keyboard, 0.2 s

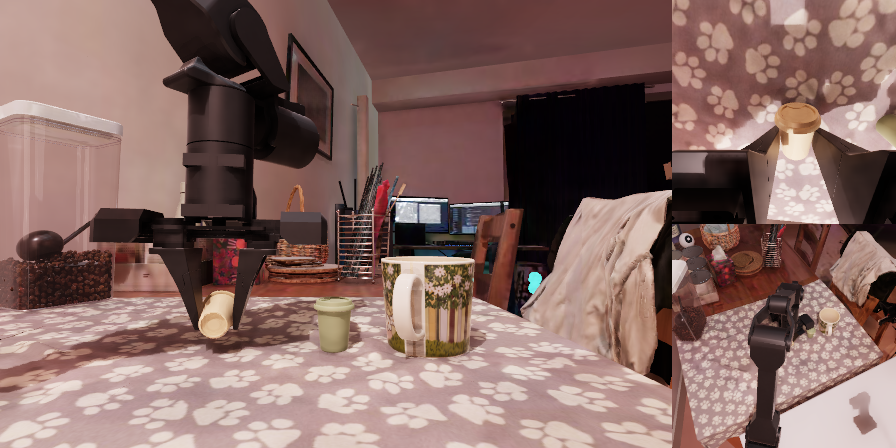R -103 68 330, -1 100 -3, 99 2 10, 25. Camera 102, 0 -3 100, 100 0 0

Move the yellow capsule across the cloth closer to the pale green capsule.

> d1 f8 e1 x4
